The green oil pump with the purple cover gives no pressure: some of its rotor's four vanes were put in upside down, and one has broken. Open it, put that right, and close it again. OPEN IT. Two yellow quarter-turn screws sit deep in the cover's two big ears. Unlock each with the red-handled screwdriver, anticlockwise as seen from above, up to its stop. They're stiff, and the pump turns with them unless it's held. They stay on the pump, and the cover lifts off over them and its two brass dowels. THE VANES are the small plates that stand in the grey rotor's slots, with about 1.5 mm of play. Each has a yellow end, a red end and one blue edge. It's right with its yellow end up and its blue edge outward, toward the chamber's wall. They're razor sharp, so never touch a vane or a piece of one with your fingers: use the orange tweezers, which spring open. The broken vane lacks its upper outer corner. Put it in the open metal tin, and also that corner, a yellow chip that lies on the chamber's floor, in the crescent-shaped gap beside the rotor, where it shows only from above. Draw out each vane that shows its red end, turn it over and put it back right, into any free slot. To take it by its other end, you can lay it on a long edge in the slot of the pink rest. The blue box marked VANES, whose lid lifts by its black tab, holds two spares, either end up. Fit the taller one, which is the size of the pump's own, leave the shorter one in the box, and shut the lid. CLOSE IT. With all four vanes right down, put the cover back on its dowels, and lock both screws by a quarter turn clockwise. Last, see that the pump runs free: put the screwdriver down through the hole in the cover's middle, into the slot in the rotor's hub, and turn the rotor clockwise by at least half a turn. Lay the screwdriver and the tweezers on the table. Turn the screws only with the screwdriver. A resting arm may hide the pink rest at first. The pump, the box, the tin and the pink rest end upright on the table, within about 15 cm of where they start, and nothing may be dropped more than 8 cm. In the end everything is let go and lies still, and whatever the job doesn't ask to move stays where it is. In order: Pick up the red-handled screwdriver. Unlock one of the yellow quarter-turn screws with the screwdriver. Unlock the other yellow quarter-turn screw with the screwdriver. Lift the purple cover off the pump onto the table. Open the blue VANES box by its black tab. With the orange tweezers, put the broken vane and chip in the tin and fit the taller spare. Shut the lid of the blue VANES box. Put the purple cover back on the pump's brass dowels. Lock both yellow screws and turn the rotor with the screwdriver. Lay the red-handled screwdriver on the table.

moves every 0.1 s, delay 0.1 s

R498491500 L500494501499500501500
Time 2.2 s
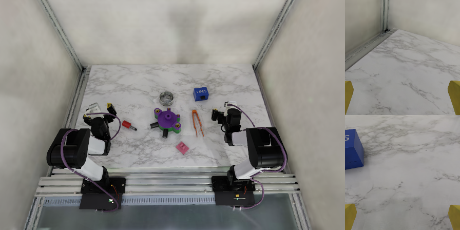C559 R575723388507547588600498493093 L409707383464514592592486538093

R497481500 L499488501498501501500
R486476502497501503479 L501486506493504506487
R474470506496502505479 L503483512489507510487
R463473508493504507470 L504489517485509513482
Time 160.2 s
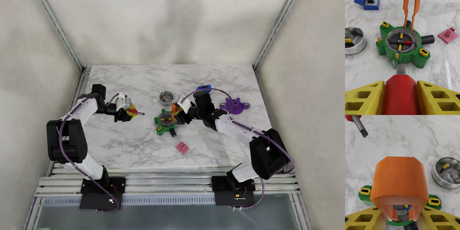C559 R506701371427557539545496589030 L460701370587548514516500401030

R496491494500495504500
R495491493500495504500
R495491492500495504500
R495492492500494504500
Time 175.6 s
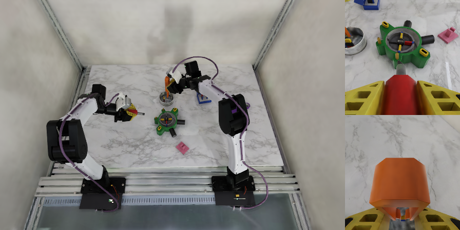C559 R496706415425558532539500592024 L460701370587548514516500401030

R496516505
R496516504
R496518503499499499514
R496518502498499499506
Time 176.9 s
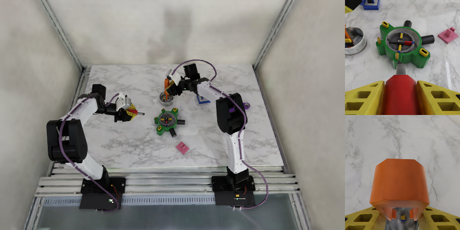C559 R496709417425558532539500592031 L460701370587548514516500401030

R501460498
R502460496
R502466494
R503469493
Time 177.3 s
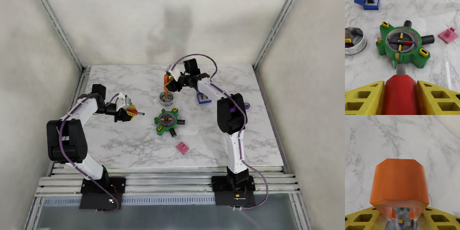C559 R495703418425558532539500592031 L460701370587548514516500401030

R503471493
R503470494
R500462492501502499500
R497455490501504499500
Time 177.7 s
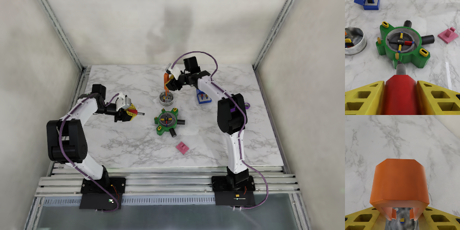C559 R495701418425559531539501592031 L460701370587548514516500401030

R489455481500511495500
R481455473499518493500
R480455466499524492500
R485457465500528493500
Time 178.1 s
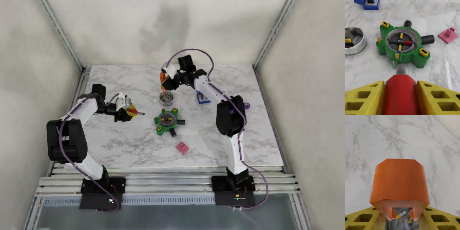C559 R487694412432563537547499588031 L460701370587548514516500401030

R497465467500532493500
R508474470501535494500
R514481471502536496500
R517482471504536498500
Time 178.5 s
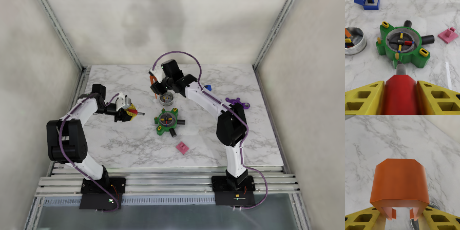C559 R480688399446567551566495575031 L460701370587548514516500401030

R520480471508535501500
R521475473512535504500
R524472473515535507500
R525469475518535510500
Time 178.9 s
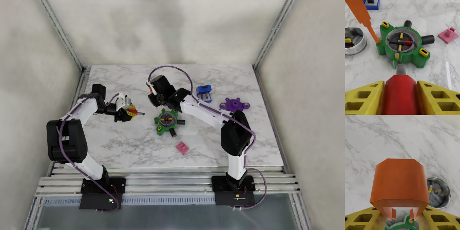C559 R481690386464567565582489556031 L460701370587548514516500401030

R528470475519534513500
R530470474520533515500
R534471474521532517500
R535471474522531519500
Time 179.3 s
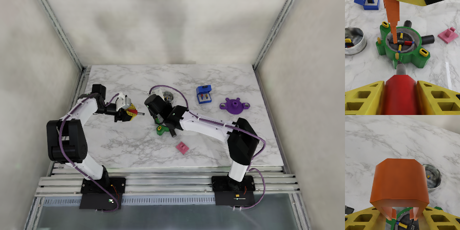C559 R485691375477556580593489534031 L460701370587548514516500401030

R537480476522529519500
R536487479521526519500
R531487487518522516500
R523490495514517513500
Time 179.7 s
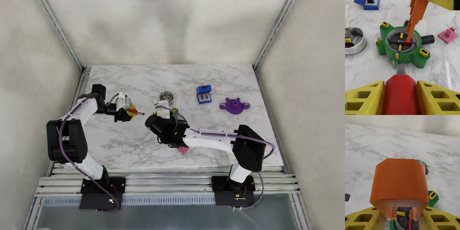C559 R492694366487542590599495516031 L460701370587548514516500401030

R517490501511513511500
R514496502508510508500
R512501500506507504500
R511503500505506503500
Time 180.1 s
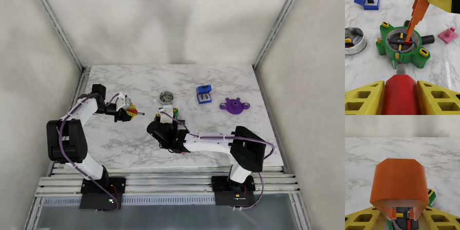C559 R493695366489535593599503510031 L460701370587548514516500401030

R510502500504506501500
R509502499504506499500
R507503498503505498500
R507506497503505497500
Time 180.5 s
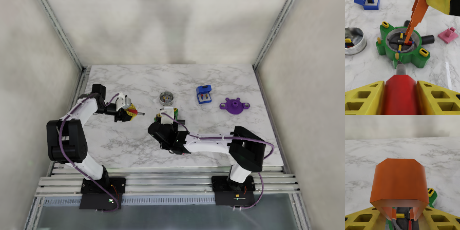C559 R493696366489534593599504510031 L460701370587548514516500401030

R507508497502504497500
R507509497502504496500
R509507498502505496500
R509504498502505497500
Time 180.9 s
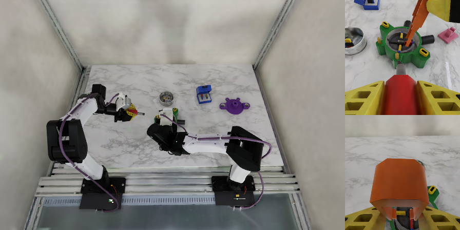C559 R492698365489535593599503511031 L460701370587548514516500401030

R510502499503505498500
R510500499503505498500
R510500499503505497500
R510500499503505497500
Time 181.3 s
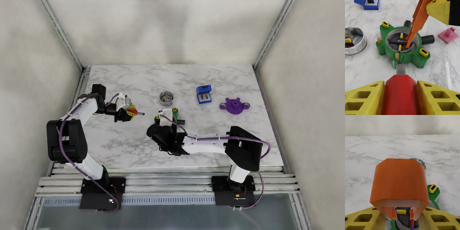C559 R493699365489535593599503510031 L460701370587548514516500401030

R509501499502504497500
R508501500501503498500
R505501500
R503501500
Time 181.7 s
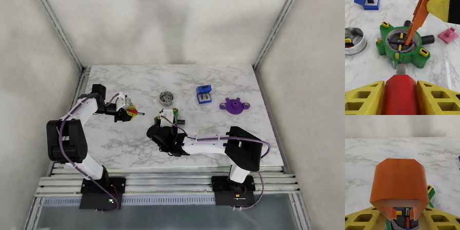C559 R494699365493533594600502507031 L460701370587548514516500401030

R502501500
R501501499
R501502499
hold
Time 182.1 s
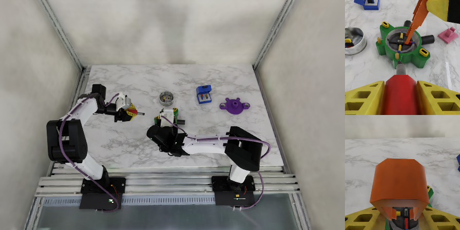C559 R495699365493533594600501507031 L460701370587548514516500401030

hold
hold
hold
hold
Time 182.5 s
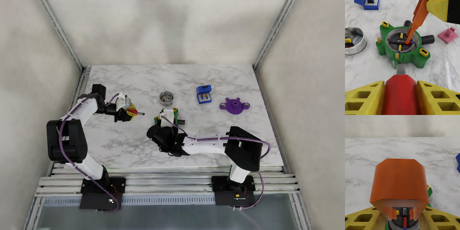C559 R495699365494533594600500507031 L460701370587548514516500401030

R500499500
R500498499
R499498499
R499498499
R499501500499499500500
R498504500499499499500
R498506500
R497509500498499498500
R497510500
